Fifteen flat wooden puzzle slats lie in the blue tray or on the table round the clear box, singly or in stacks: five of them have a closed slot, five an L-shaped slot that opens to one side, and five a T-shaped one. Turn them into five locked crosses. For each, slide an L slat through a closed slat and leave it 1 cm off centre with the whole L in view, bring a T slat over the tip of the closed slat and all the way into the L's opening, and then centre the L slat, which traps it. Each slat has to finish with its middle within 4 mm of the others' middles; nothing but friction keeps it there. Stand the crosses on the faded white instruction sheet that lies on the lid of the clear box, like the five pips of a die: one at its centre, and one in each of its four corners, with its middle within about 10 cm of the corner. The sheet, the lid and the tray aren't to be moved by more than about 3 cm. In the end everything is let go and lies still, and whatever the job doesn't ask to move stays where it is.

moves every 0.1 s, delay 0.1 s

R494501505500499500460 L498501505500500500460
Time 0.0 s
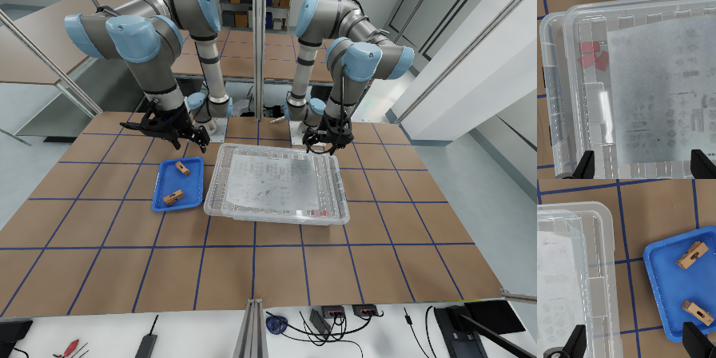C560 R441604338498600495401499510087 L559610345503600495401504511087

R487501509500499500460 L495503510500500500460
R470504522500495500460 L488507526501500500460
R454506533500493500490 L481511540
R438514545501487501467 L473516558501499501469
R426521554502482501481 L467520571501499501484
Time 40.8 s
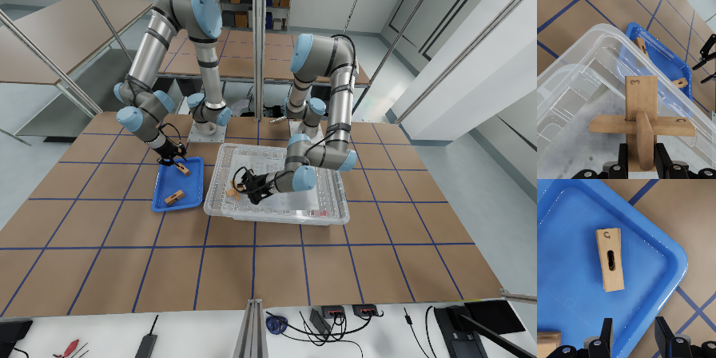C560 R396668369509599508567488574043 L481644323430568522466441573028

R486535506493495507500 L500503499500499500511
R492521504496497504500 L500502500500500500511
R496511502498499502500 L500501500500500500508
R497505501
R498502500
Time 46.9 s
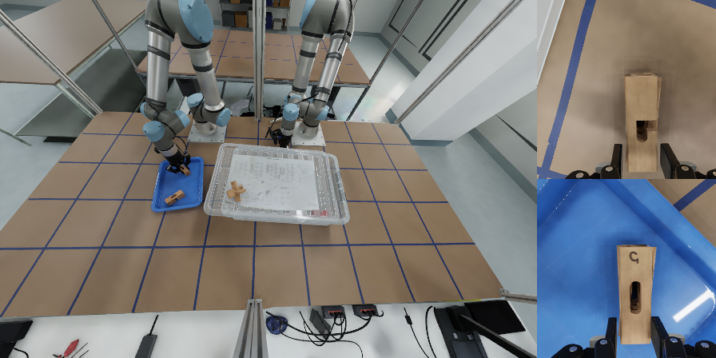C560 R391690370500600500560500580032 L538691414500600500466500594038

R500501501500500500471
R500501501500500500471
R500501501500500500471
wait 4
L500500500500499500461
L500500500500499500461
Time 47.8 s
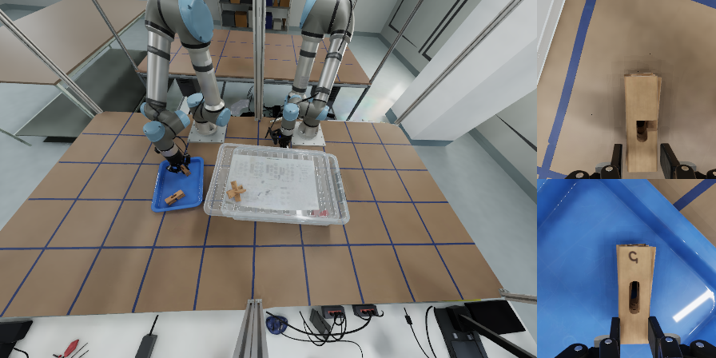C560 R391690370500600500560500580029 L538691414500600500466500594038

L500500500500499500461
hold
L500500500500500500472
L500500500500500500472
L500500500500500500472
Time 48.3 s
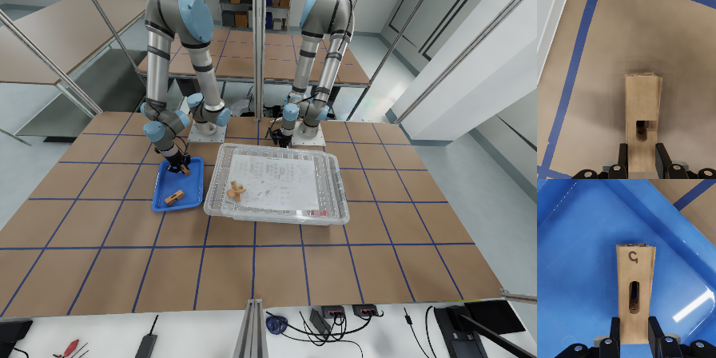C560 R391690371500600500560500580029 L538691414500600500465500594028

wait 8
R500496501 L500496500
R500492501 L500492500
R501477500 L500477500
R502463498 L499462499
R508442495502499497490 L499443498500497500490
R515426492504498495490 L498428497500495500490
R528413486507496490490 L495412495500491500490
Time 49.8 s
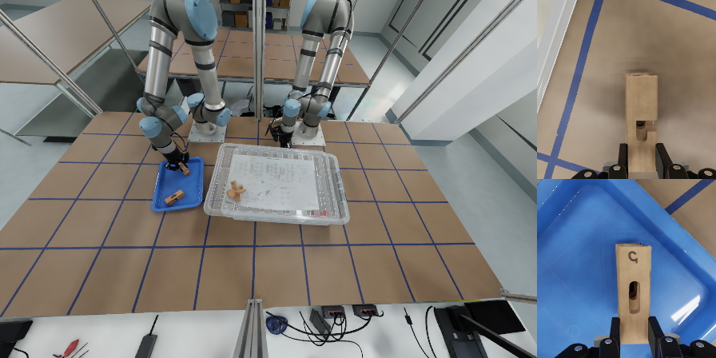C560 R392682370501600501560499580029 L538683414500600500465500594028

R539405482509494487490 L493400493500488500490
R551403478512493483490 L487392488500485500490
R561403475515492481490 L483388484500482500490
R570407472518492480490 L475390476500480500490
R576411471520492479490 L469393470500479500490
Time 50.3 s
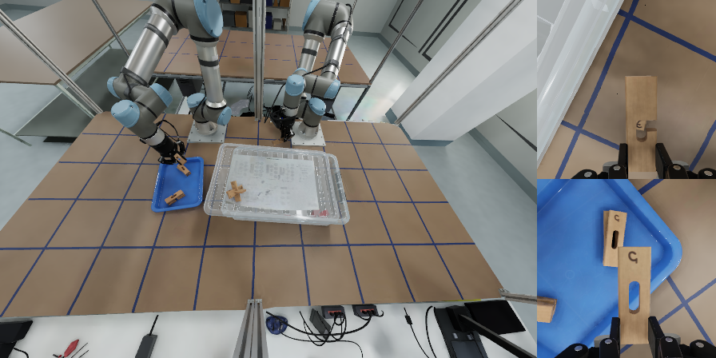C560 R404655364515598512554482582029 L535654410500600500453500588028

R584414469523493479490 L459402460500478500490
R590417468526493479490 L451411451500478500490
R594422469528493480490 L443426443500480500490
R596426470529494481490 L438439438500481500490
R598432472529495484490 L436455436500484500490
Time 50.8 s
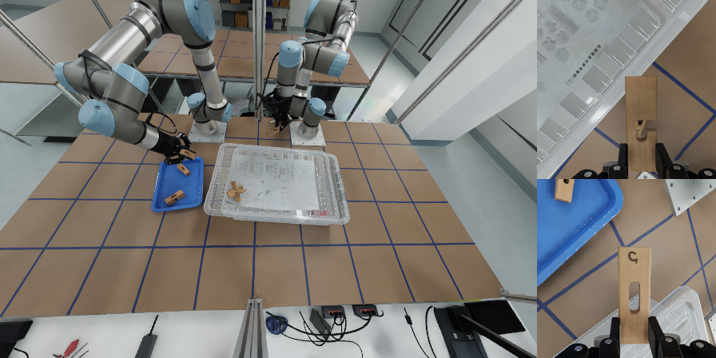C560 R429630355534587537540452578029 L522626398500600500435500576028

R600436475529496486490 L435467435500486500490
R604442479529496489490 L445479445500490500490
R606448484528497491490 L455487455500493500490
R609458495527497493490 L470493471500495500490
R610468504526497495490 L482496482
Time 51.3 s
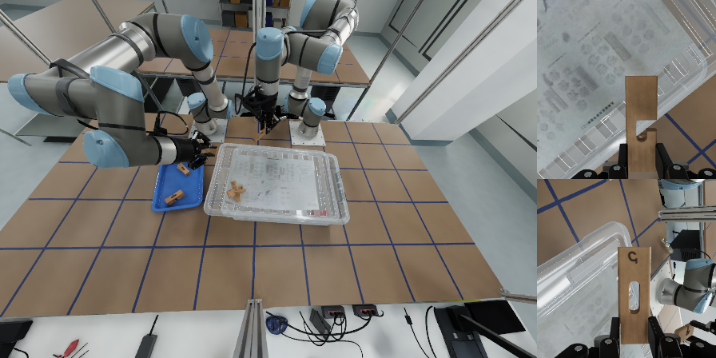C560 R459611347543566562528426561029 L505616380500600500425500566028

R602482517522498496490 L490498491
R594493527518498498490 L495499496
R573501530513499499490 L498499498
R555506529509499499490
R535506521505500500490
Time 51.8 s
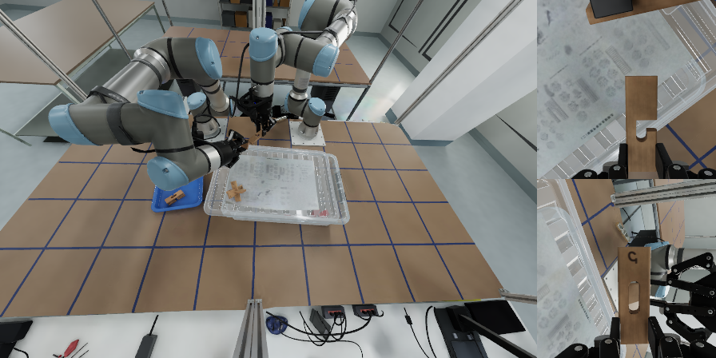C560 R488605352543550575523413544029 L502615377500600500424500565028

R520505514503500500490
R510503508
R505500504
R502500502
hold
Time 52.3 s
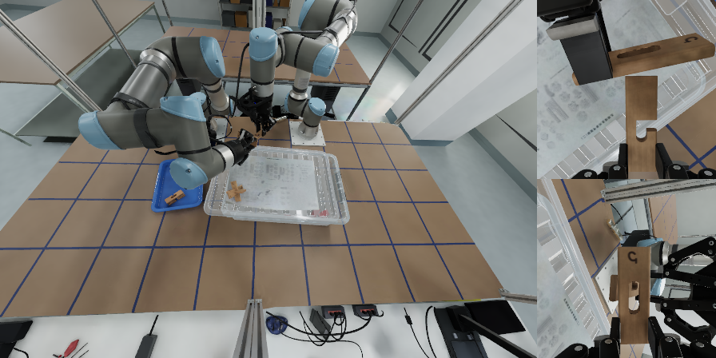C560 R495607356543547577523412541029 L502615377500600500424500565028

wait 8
R501502500
R501504500
R502509500500500498490
R502514501
R502514501501501497490
R501513501
R501512501
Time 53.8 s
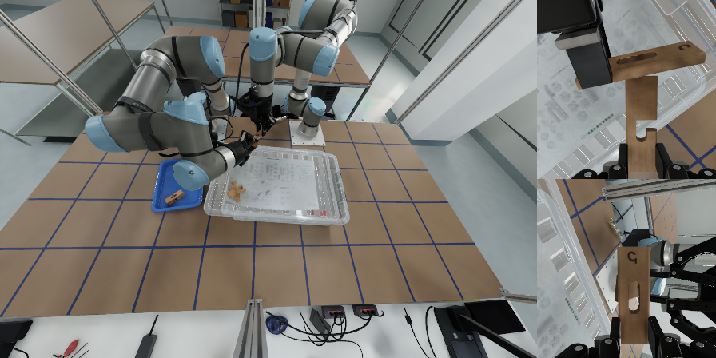C560 R496610357544546577522411541029 L502615377500600500424500565028

R501511501
R501510502
R501508503
R500507502
R500506502
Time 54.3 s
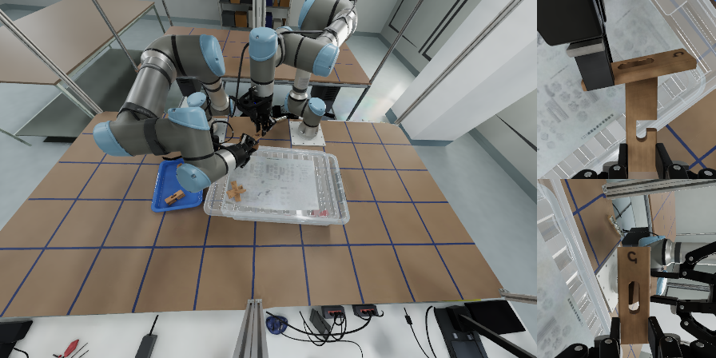C560 R496613357545545577521411540029 L502615377500600500424500565028

R499505501
R498505501
R498504500503501498490
R497504500505502497490
R496504500511505493490
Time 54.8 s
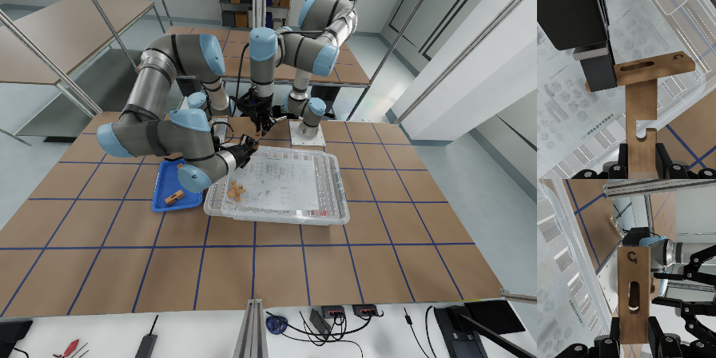C560 R496614358546545577521411539029 L502615377500600500424500565028

R496504500516507490490
R497504500520509487490
R498503500522511485490
R499502500523511484490
R500501500523511484490
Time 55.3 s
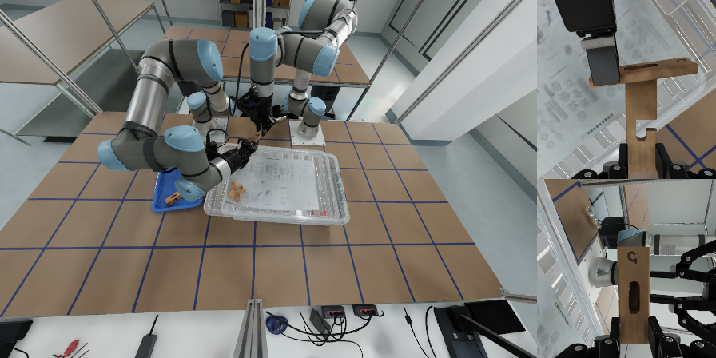C560 R496615358555527579513404523029 L502615377500600500424500565028

R501500500520510486490
R502499500517508487490
R502498500513506491490
R502499500509504493490
R501499499506503496490
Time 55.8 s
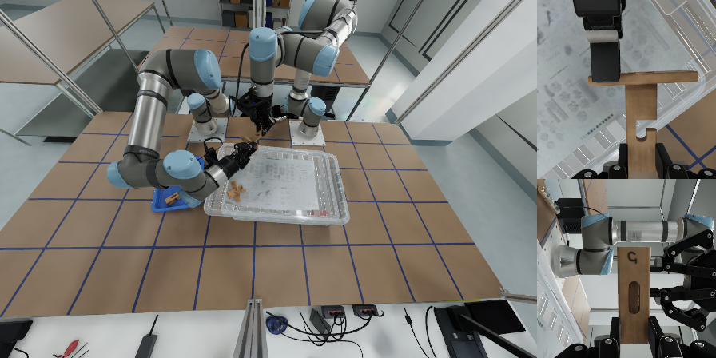C560 R496615359564503576500400504029 L501615377500600500424500565028

R501500500503502498490
hold
hold
hold
hold
